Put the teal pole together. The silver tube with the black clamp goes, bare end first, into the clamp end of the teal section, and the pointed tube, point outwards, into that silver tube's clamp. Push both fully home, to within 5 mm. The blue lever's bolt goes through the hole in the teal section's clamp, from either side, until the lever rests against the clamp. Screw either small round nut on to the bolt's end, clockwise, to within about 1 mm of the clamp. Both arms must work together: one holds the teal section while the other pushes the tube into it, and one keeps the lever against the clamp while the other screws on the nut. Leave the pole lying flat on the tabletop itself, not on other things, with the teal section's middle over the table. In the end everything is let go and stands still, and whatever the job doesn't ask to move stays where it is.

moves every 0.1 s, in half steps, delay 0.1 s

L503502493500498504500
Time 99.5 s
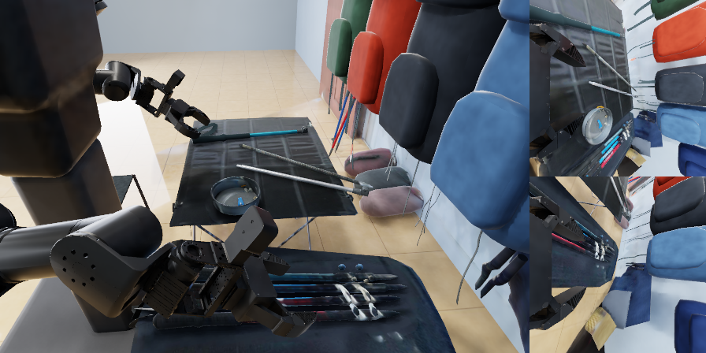C534 R518619335578556529534501406094e389583336 L454621495582556485482499402095e329558475

L510506485500498509500
L522506468500498513490e513502544
L529510458502496519490e524512556
L533512440501496525481
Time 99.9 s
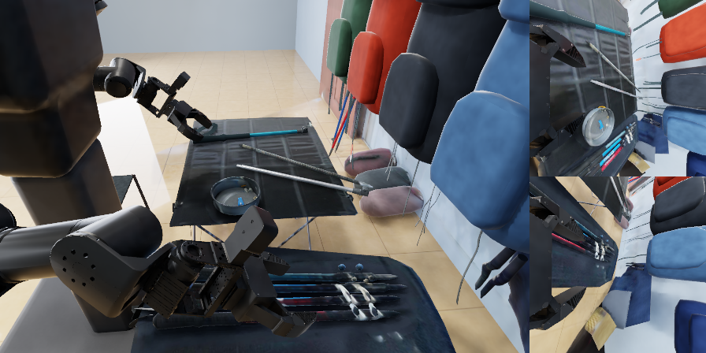C534 R518619335578556529534501406094e389583336 L456623492577563488486498401091e331559479

L540512435501494527485
L537498451499498515491
L538498452499498515486e574552511
L536514448501492525488e606570495
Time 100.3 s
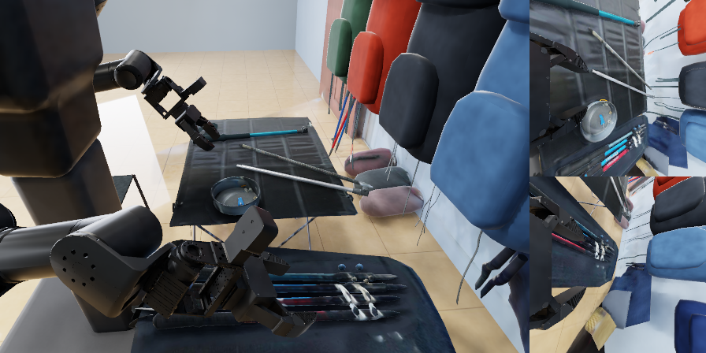C534 R518619335578556529534501406094e389583336 L462627482564576492491497400073e343569482

L537500454501498516491
L541502451499498515486
L538516447501492525488
L538506452500494518491
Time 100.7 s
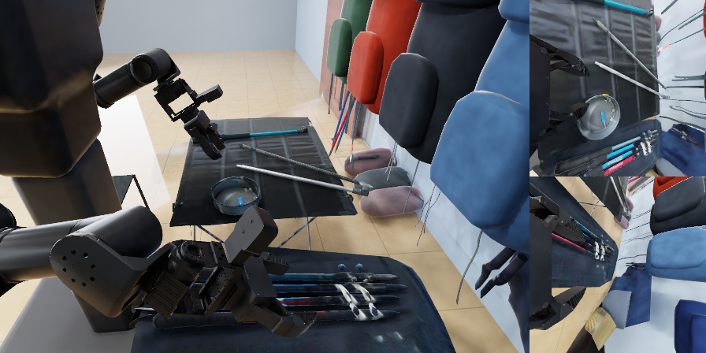C534 R518619335578556529534501406094e389583336 L467630472552585495495497400058e361580480

L533516463503492526486e619516539
L543520452502490532488e641516520
L543518452502492529491e630512506
L547522447502492534486e635508486
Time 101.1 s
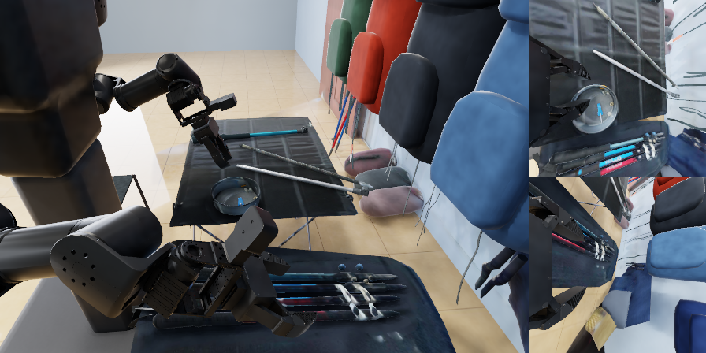C534 R518619335578556529534501406094e389583336 L472633464541591497500497400043e378583483

L545526448502494532488e625500484
L540524448501496527491e601488515
L523514469502498514500
L515512487504498511492
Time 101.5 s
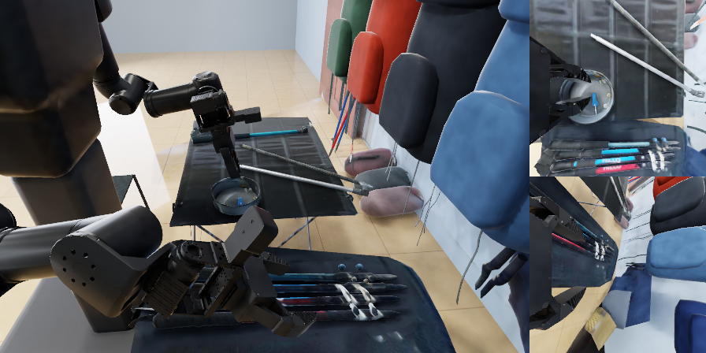C534 R518619335578556529534501406094e389583336 L479637455524597499505498400031e398582483

L512512479501498512492e544478538
L516510485502500510494
L511510485501500507500
L510508489502498505500
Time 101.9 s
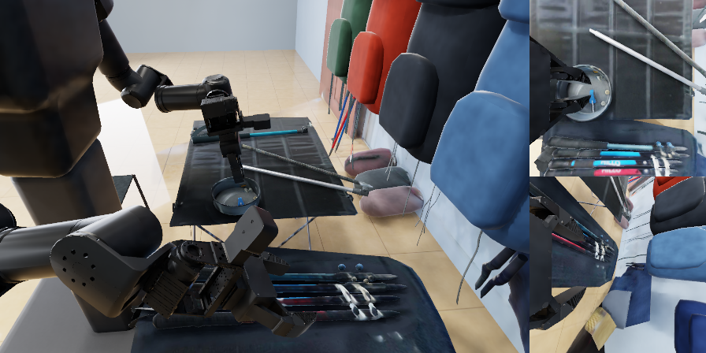C534 R518619335578556529534501406094e389583336 L482639451516599500507499400023e406579489

L506504492e525484523
L507504494500500504500e526482524
L507504494502500505500
L507506490502500505500
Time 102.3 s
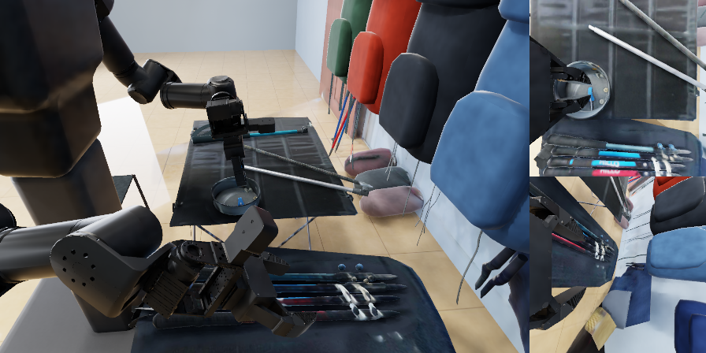C534 R518619335578556529534501406094e389583336 L483640449513599500508499400023e411576491

L506506487e525484512
L503502493e518484518
L503498504
hold
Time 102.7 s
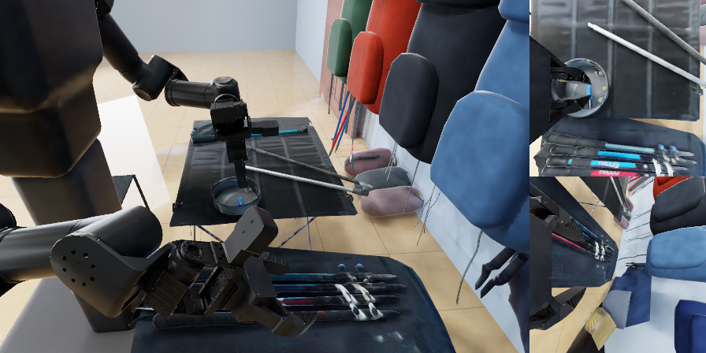C534 R518619335578556529534501406094e389583336 L484641448511599501508500400023e414575493

hold
hold
L504508502
L509518504499504502500
L514532507501508503500e527484508
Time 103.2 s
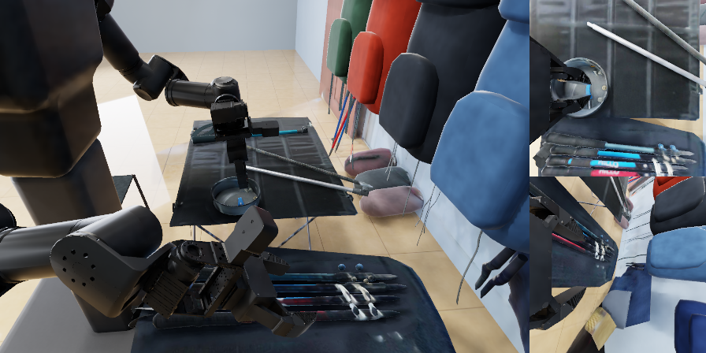C534 R518619335578556529534501406094e389583336 L485642448511599500507500400023e415574493

L519538507502508501500e529482509
L513528510
L510524507
L509524504500504500500
